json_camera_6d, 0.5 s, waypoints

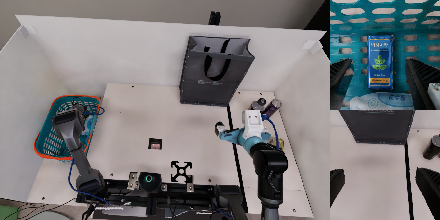R 265 58 701, -3 -31 95, 100 1 3, 96. L -549 116 1147, -42 48 77, 9 -82 56, 69. Camera 1084, 3 -53 -85
{"right": {"position": [0.265, 0.058, 0.701], "rotation": [0.016, -0.951, -0.308, 1.000, 0.006, 0.030], "gripper": 0.096}, "left": {"position": [-0.549, 0.116, 1.147], "rotation": [-0.903, -0.306, -0.303, 0.089, -0.821, 0.564], "gripper": 0.069}}

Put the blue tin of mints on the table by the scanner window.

{"right": {"position": [0.266, 0.058, 0.701], "rotation": [0.015, -0.951, -0.308, 1.000, 0.006, 0.030], "gripper": 0.096}, "left": {"position": [-0.553, 0.122, 1.162], "rotation": [-0.902, -0.305, -0.305, 0.089, -0.824, 0.560], "gripper": 0.062}}
